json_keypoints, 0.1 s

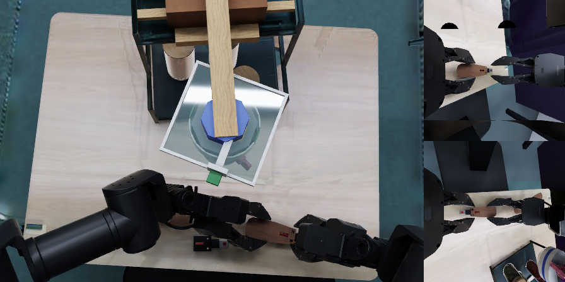R 201 -131 76, 7 40 -91, 99 -17 0, 35. L 213 -53 44, -11 -71 -69, -99 16 0, 45. Camera 167 53 1206, 20 1 -98, 6 -100 0
{"right": {"points": [192.1, -179.0, 185.6, 173.3, -126.3, 75.8, 228.0, -135.8, 76.0]}, "left": {"points": [226.6, 33.0, 127.5, 181.3, -47.5, 44.3, 245.3, -57.6, 44.4]}}

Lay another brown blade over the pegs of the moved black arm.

{"right": {"points": [192.1, -178.9, 185.7, 173.1, -126.2, 75.9, 228.3, -135.7, 76.1]}, "left": {"points": [226.7, 32.9, 125.3, 188.0, -48.3, 41.8, 238.9, -56.4, 41.9]}}
